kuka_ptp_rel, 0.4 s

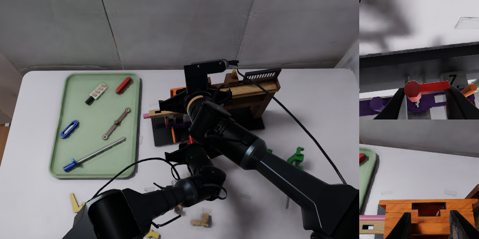R joints 45 107 -91 -40 47 58, 420 -19 248, 70 11 -70, 15 -99 -1, 30. L joints -60 131 -85 62 54 71, 353 -20 58, 69 17 -70, -14 99 10, 32. Camera 67 12 864, 41 -1 -91, -1 -100 0

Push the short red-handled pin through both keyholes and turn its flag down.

R: GRIP(0.0)
L: PTP_REL {A1 0.81, A2 0.60, A3 -1.56, A4 -0.28, A5 -0.10, A6 1.45}
L: GRIP(0.0)
